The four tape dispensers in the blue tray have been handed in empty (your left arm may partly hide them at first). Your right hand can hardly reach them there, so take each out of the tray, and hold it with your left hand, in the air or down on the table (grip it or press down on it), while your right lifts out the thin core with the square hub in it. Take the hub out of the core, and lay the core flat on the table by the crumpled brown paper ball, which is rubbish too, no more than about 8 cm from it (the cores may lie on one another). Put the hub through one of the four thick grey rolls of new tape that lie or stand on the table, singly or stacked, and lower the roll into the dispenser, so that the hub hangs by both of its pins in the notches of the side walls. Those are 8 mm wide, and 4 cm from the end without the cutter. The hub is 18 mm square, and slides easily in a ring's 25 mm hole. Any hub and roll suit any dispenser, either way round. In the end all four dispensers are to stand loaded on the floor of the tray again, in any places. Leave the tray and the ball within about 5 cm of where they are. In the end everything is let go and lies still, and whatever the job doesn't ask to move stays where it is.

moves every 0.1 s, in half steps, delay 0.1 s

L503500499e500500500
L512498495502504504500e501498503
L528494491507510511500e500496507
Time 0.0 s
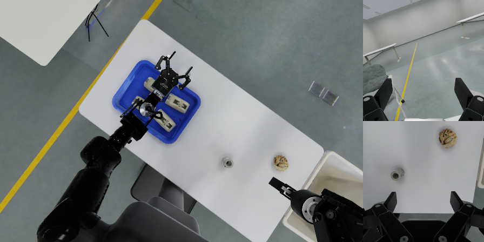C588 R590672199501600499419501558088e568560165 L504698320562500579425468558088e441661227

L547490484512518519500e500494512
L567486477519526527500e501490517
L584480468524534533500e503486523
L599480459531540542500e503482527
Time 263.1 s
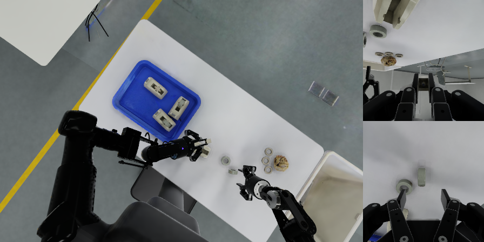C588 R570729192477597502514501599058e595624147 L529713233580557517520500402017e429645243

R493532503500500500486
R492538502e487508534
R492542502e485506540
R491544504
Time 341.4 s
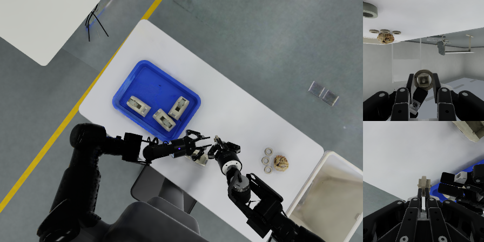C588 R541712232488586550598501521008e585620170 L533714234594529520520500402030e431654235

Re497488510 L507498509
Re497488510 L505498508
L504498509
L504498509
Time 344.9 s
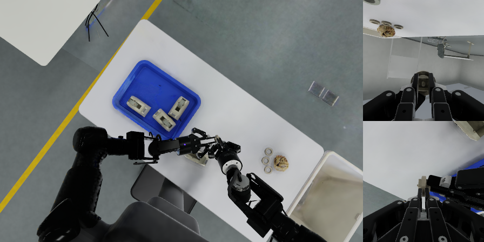C588 R541711232489586550598501520008e584619171 L539713236594529517522486403017e432656233

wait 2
L494500499
L489500498
L481500496
L473500495
L466500494504502509500e463492499
L463500492505502519500e460484509
L469502493505502519500
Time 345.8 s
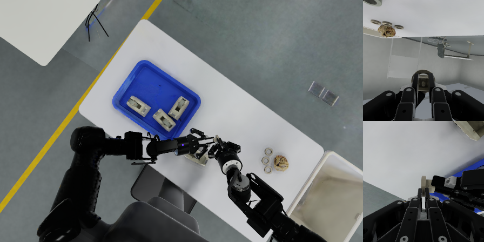C588 R541711232489586550598501520008e584619171 L537713235594529517522486403017e430656233

L470500496505502526500
L472500497508502530500
L472498497508502533500
L472496500509502536500
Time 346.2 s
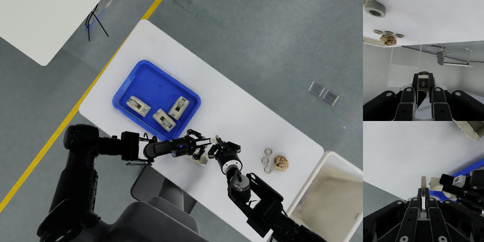C588 R541711232489586550598501520008e584619171 L533714234591538517522490403017e427653235

L472498497510504538500e496462537
L472498497510504538500e499464537
L474498496508504533500
L480498498506502525500
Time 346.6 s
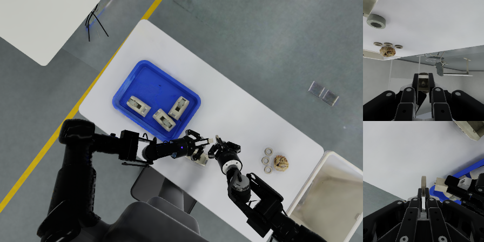C588 R541711232489586550598501520008e584619171 L531713234584551517522497403017e426650238

L485498498504502516500
L490500501503502511500
L493500500503502507500
L495500501
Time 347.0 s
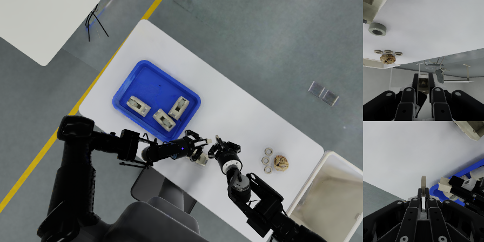C588 R541711232489586550598501520008e584619171 L529713233581556517522499402017e426648240

L496500500
hold
hold
hold
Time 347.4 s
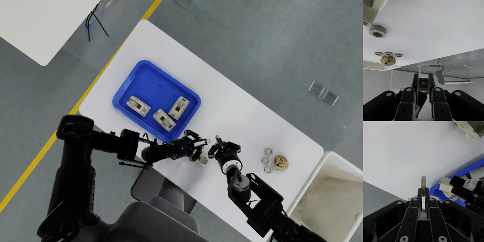C588 R541711232489586550598501520008e584619171 L529713233580557517521500402017e426648241

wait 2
R500500500502502501494e501502498
R502498504e503506495
R506498510507500500494e504512489
R511498516510498499494e507518484
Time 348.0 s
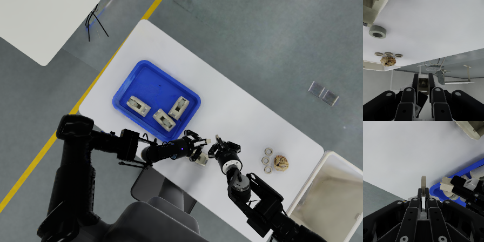C588 R541711233489585551598501520008e585619171 L529713233580557518521501402017e426647241

R518500520514498499494e511526474
R529500526518496497494e513532466
R536500529521496496494e516538458
R548502529525496494494e518542450
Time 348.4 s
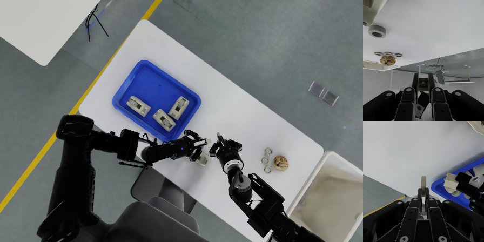C588 R543711235489582555598499521008e586621169 L529713233581557518521501402017e426648241

R561504527525494489494e518546443
R575506523527494486494e518550434
R588510517526494480494e518552427
R601516506524492475494e517552420
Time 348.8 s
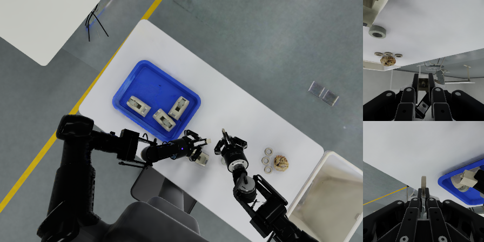C588 R550711240490576565597493523008e588627162 L529714233580557518521500402017e426648241

R615522494523492469494e514552413
R627530478520492463494e513550408
R638536463516492458494e510548401
R647544445510490452494e506544399
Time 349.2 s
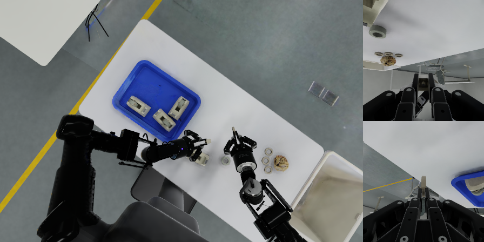C588 R562713240497570572595479525008e589633152 L529713233581557518521500402017e426648241

R652550428505488449494e506538396
R655556411498488445494e502532394
R658562394493486442494e500528395
R658564380486486441494e497522396
